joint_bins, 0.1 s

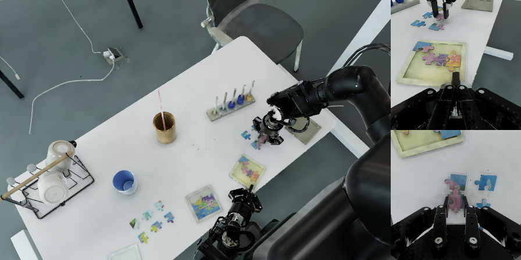R joints 77 -18 -42 65 52 -16 -29, 338 -242 26, 1 0 -100, 100 9 1, 28. L joints -29 4 13 -68 -46 -16 -16, 218 -71 19, 35 -80 -49, -91 -40 0, 0. Camera 157 236 1108, 32 -24 -92, -60 -80 0

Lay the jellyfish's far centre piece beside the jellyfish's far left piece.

127 126 128 126 128 130 128 71 128 128 128 128 128 128 128 0
